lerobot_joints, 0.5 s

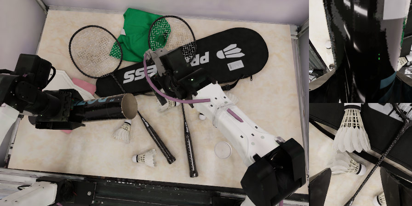R joints 36 118 96 -40 -1 -6, 384 -23 94, 35 30 -89, 67 -74 1, 78. L joints -1 82 75 -80 8 -95, 248 247 179, 1 -13 -99, 100 8 0, 62. Camera 149 3 776, 25 3 -97, 10 -99 -1
{"right_j1.pos": 36.4, "right_j2.pos": 117.8, "right_j3.pos": 95.8, "right_j4.pos": -39.8, "right_j5.pos": -1.1, "right_j6.pos": -5.7, "right_grip.pos": 90, "left_j1.pos": -0.6, "left_j2.pos": 82.5, "left_j3.pos": 74.6, "left_j4.pos": -80.3, "left_j5.pos": 7.6, "left_j6.pos": -95.1, "left_grip.pos": 71}

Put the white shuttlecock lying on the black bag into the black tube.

{"right_j1.pos": 37.5, "right_j2.pos": 121.2, "right_j3.pos": 101.3, "right_j4.pos": -36.2, "right_j5.pos": -1.3, "right_j6.pos": -3.5, "right_grip.pos": 90, "left_j1.pos": -0.6, "left_j2.pos": 82.5, "left_j3.pos": 74.6, "left_j4.pos": -80.3, "left_j5.pos": 7.6, "left_j6.pos": -95.1, "left_grip.pos": 23}
